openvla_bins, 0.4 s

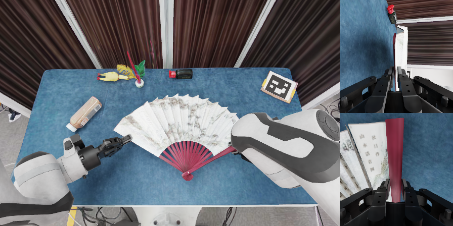R 231 123 689, -28 31 91, 40 90 -18, 21. L -154 95 686, 83 -40 40, 19 -46 -87, 7. Camera 779, -1 -39 -92

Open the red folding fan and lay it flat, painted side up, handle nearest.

133 139 124 126 135 143 0 125 134 125 130 124 120 1
